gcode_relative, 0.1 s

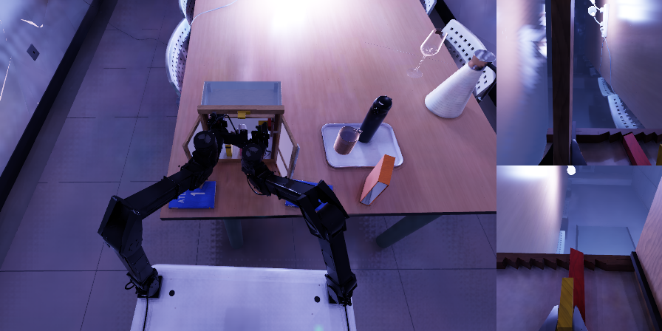R 509 -64 204, 97 -25 -1, 0 0 100, 7. L 496 78 281, 99 -16 0, 0 1 -100, 7. Camera -100 -38 962, 51 3 -86, 3 -100 -2

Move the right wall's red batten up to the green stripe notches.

T1 G91 G1 X0.0 Y-0.5 Z0.8 A-0.1 B0.1 C-0.6 S0.0
T2 G91 G1 X0.0 Y0.0 Z0.0 A0.0 B0.0 C0.0 S0.0
